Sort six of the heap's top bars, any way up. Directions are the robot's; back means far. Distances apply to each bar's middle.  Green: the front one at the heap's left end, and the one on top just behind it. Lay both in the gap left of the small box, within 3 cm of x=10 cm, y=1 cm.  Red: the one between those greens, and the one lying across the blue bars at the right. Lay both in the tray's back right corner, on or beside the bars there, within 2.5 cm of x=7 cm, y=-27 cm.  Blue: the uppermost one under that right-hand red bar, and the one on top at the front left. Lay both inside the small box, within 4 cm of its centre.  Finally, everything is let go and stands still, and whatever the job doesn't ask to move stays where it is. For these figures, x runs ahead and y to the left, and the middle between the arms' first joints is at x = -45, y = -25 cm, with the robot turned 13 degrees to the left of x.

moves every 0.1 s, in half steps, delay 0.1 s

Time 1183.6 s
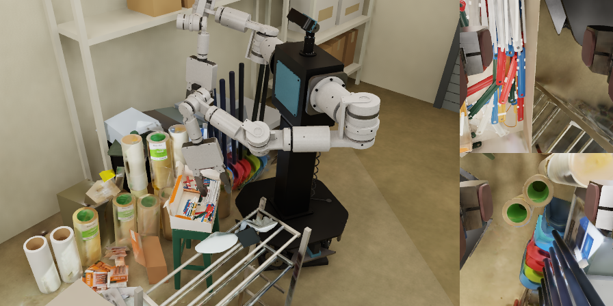C534 R461760712490599496421495561101e461665795 L484811626525597505596476488101e526720586

hold
hold
hold
hold
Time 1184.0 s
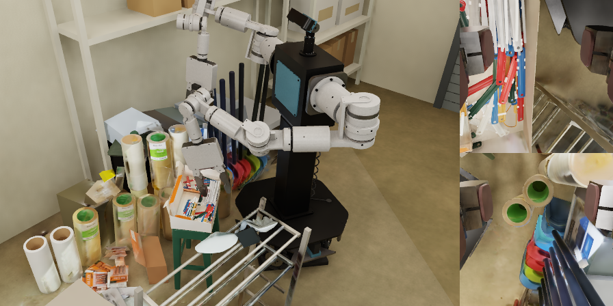C534 R461760712490599496421495561101e461665795 L484811626525597505596476488100e526720586

hold
hold
hold
hold
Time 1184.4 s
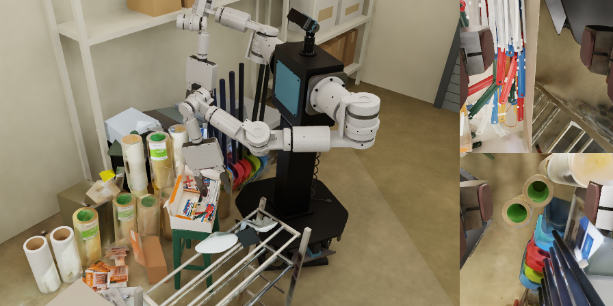C534 R461760712490599496421495561101e461665795 L484811626525597505596476488101e526720586

hold
hold
hold
hold
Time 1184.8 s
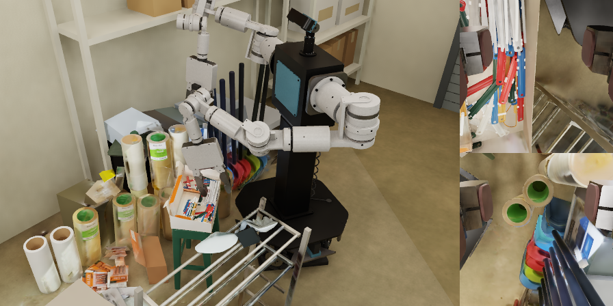C534 R461760712490599496421495561101e461665795 L484811626525597505596476488101e526720586

hold
hold
hold
hold
